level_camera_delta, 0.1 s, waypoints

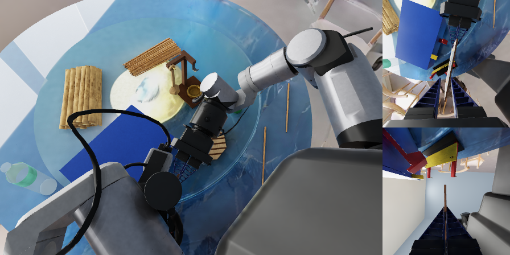R -42 635 159, -47 29 -83, 88 9 -47, 5. L -88 532 79, -5 97 24, 95 12 -29, 28. Camera 825, 0 89 46, 100 0 0

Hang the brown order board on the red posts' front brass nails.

R500501501500500500495 L509529500499516500501
